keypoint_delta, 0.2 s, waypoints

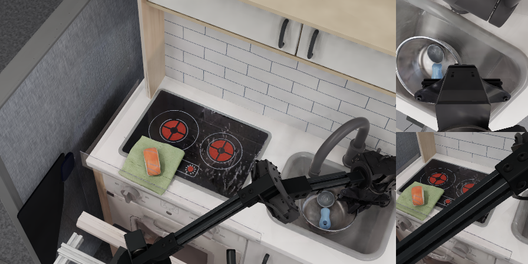R 335 1135 573, -21 98 1, 98 21 -1, 6. Camera 1190, 1 83 55, 100 -2 0

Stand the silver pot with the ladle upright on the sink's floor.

R497503505504501499493498499
